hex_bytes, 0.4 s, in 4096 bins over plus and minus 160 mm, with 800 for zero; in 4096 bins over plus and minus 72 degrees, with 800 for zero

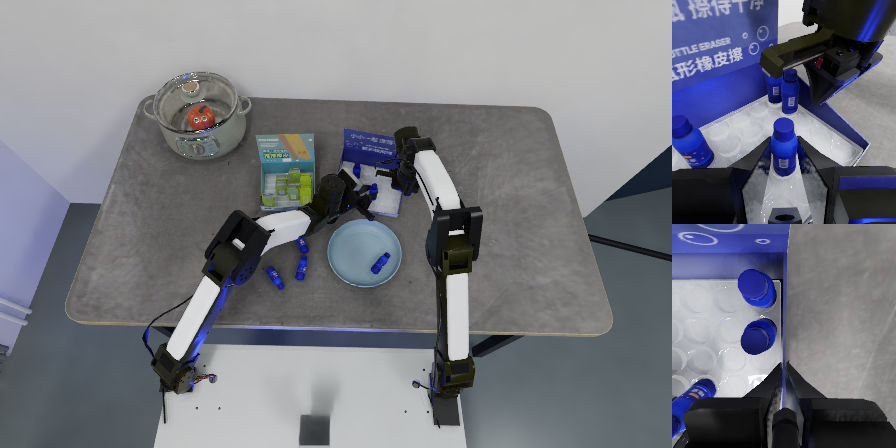R 210 942 615, 5 98 20, 97 0 -24, 2. L 120 933 604, 75 37 55, 60 -1 -80, 21. Camera 981, 2 88 47, 100 -2 0

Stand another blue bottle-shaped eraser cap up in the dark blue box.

800800800800800800FE97FB8008037F97FB814962
